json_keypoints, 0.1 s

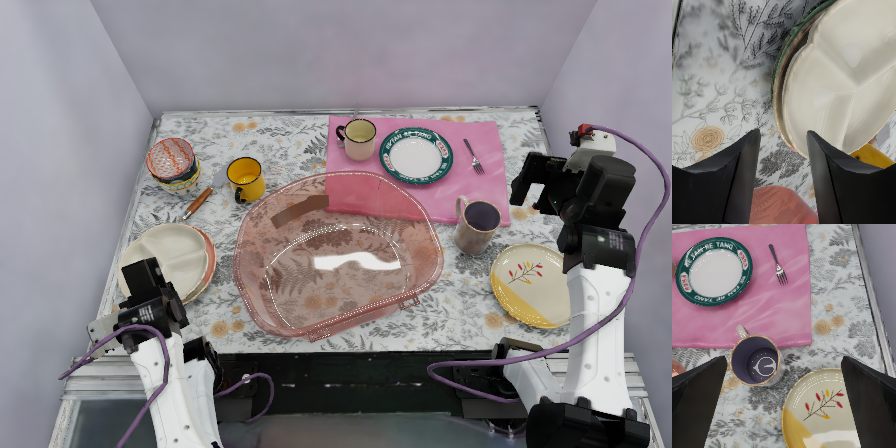R 298 -351 285, 91 -6 -41, -10 -99 -8, 91. L 124 380 108, 29 46 -84, 77 40 49, 38. Camera -186 20 958, 51 2 -86, 0 -100 -2
{"right": {"points": [188.7, -343.7, 335.0, 303.4, -296.4, 289.7, 291.9, -406.0, 281.0]}, "left": {"points": [88.9, 324.9, 208.3, 146.4, 391.8, 121.9, 101.3, 368.2, 93.3]}}

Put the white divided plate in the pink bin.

{"right": {"points": [188.7, -343.7, 335.0, 303.4, -296.4, 289.7, 291.9, -406.0, 281.1]}, "left": {"points": [91.9, 328.3, 203.3, 150.0, 394.5, 116.6, 105.1, 370.6, 88.0]}}
